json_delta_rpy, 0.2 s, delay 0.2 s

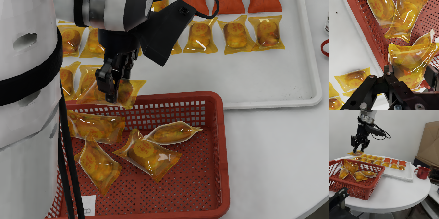R 489 76 169, -9 20 -98, -98 18 13, 49. Camera -97 -209 855, 61 21 -76, 19 -97 -12

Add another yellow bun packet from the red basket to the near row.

{"arm": {"position": {"x": 31.0, "y": 8.9, "z": -13.8}, "rotation": {"roll": 0.5, "pitch": -1.5, "yaw": -14.2}, "grip": 0.10}}
